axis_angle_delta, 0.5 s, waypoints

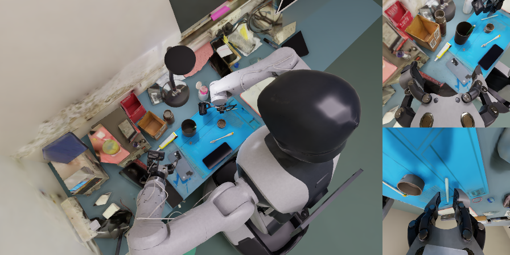R 368 -108 42, -9 -15 -98, 85 -53 0, 29. L 317 320 207, 55 -56 -62, -71 -70 0, 120. Camera 113 308 1296, 21 -16 -96, -62 -78 -1

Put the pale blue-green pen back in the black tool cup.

right position: 0.8 1.0 0.1; rotation: -0.38 -0.41 0.83 0.3; gripper: 3.0
left position: 0.0 0.0 0.0; rotation: 0.92 -0.40 -0.02 0.1; gripper: 12.1
